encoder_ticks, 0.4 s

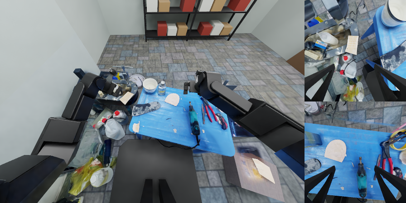R joints -33 36 50 -104 -39 -55 89, 532 -226 126, 22 0 -98, -12 -99 -2, 99. L joints 17 -29 -11 94 35 -13 -83, 561 274 112, 34 -16 -93, -42 -91 0, 99. Torso joints 180. Base. Camera 218 25 568, 50 0 -87, 1 -100 0
1675,2458,2620,859,1609,1418,3064,99,2244,1722,1928,3112,2448,1898,1100,99,180,0,0,2048

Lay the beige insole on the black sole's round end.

1641,2391,2734,896,1625,1242,3065,99,2244,1722,1928,3112,2448,1898,1100,99,180,0,0,2048
